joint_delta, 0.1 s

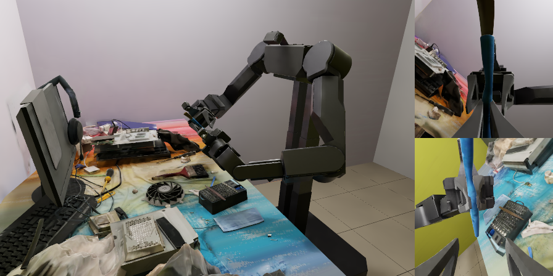R joints -32 29 48 -101 -89 7 45, 390 17 224, 10 95 -30, 67 -29 -68, 51. L joints 25 -32 -43 78 107 -52 -35, 412 74 240, 14 -95 28, -72 10 69, 7. Camera 719 936 548, -32 -88 -34, -94 34 0

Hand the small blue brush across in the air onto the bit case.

R501540508428531408525502 L519451492519470514464493
